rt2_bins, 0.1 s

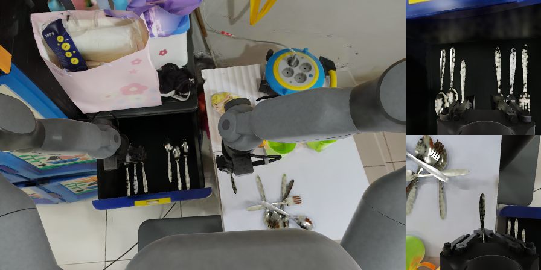R 331 -114 62, -5 -1 -100, -12 99 0, 6. L 441 177 -125, 4 -26 -97, -2 97 -26, 30. Camera 102 -17 976, 36 -2 -93, -6 -100 0

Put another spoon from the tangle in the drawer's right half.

0 128 128 128 128 128 128 255 125 114 141 127 125 131 164
